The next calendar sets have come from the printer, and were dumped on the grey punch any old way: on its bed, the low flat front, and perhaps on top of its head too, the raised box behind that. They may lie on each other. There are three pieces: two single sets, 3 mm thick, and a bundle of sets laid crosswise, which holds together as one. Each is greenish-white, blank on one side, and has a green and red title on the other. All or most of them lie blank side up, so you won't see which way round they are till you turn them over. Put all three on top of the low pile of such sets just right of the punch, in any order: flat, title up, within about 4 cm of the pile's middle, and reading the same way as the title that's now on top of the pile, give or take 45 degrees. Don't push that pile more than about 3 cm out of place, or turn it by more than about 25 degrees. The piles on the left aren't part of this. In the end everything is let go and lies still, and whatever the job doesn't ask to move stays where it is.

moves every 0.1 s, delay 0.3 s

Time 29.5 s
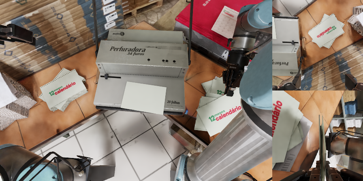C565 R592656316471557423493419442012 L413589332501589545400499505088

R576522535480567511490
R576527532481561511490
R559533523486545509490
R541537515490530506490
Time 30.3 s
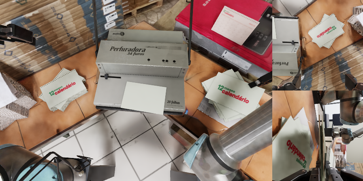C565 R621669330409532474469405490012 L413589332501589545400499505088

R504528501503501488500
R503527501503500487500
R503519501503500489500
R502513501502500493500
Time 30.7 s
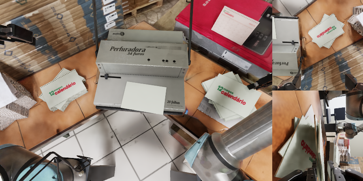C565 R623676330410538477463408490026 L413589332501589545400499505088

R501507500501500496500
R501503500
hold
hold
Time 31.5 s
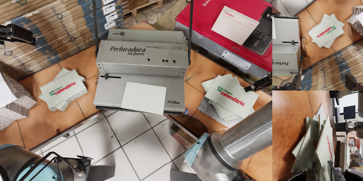C565 R624680331414545478456411488026 L413589332501589545400499505088

R538497511504500487500
R531485509508495490500
R521474508513489493500
R500468504523476498500
R481467501532464502500
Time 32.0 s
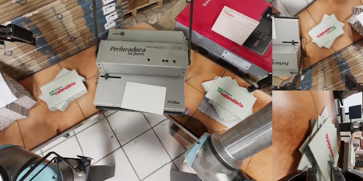C565 R631679333419554478448416485026 L413589332501589545400499505088

R465471497539454506500
R454477494543448509500
R449483492544444511505
R447487490545442513505
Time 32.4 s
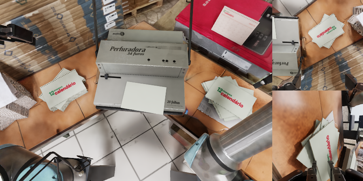C565 R629672333425560472456424453026 L413589332501589545400499505088

R447489489544440515508
R447491488543439516508
R449492488542438517507
R450493487541438518506
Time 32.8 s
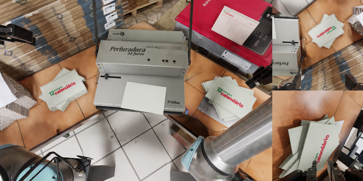C565 R616668331435566462496447415030 L413589332501589545400499505088

R451494487539437519507
R452495487538437520506
R453496487536436520506
R454496487535436521506
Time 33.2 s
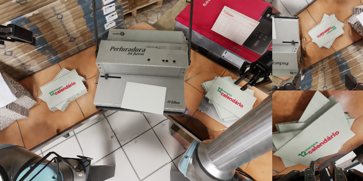C565 R606666328446572456541477412037 L413589332501589545400499505088

R455497488534435521506
R455497488533434521506
R456498488531434521506
R456498489530433521506
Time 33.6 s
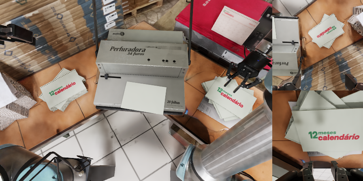C565 R594665326458578453582511444043 L413589332501589545400499505088

R456499489528432521507
R456500490527432521506
R457501491526431521507
R457502492525431520506
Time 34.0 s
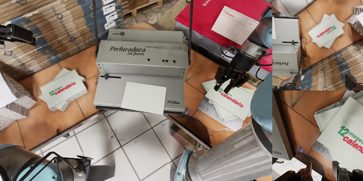C565 R584665323470584455594534501049 L413589332501589545400499505088

R456503493524430520506
R456503495523430519506
R455504497522429519505
R455504500521429518505
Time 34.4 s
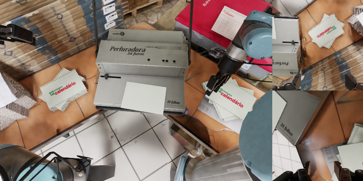C565 R573665321480589460569542559055 L413589332501589545400499505088

R454505503521428517500
R453505505520428516500
R452505508520428515500
R450505510520428515500
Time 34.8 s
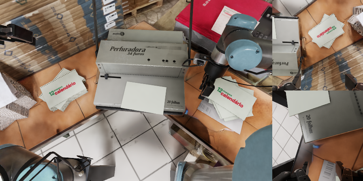C565 R562666321488594468517534593060 L413589332501589545400499505088

R448505512519428514500
R446505514519427513500
R443506515519427511500
R441507516520427510500
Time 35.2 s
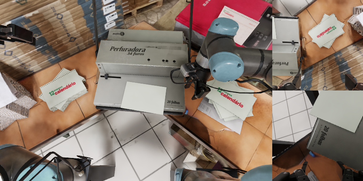C565 R551667323492597478457516589061 L413589332501589545400499505088

R441509515519430509500
R442512514518433508500
R452517510515446506500
R462521508512457504500
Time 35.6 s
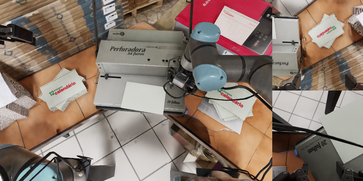C565 R537668327492599490413498548061 L413589332501589545400499505088

R475517504508472502500
R485513502504483501500
R492508501502491501500
R496505500501496501500
